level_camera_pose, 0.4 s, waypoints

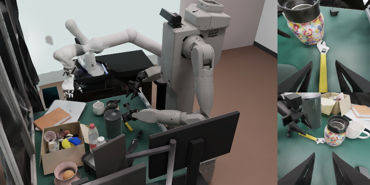R -78 1255 1766, -51 47 -72, -82 0 57, 44. L -96 1316 1590, -36 66 66, 87 -1 49, 56. Camera 1388, 0 56 83, 100 0 0
R481814691449547428418500557044 L476829648464566566587499549056

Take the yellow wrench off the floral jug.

L475832648465567565587499548055
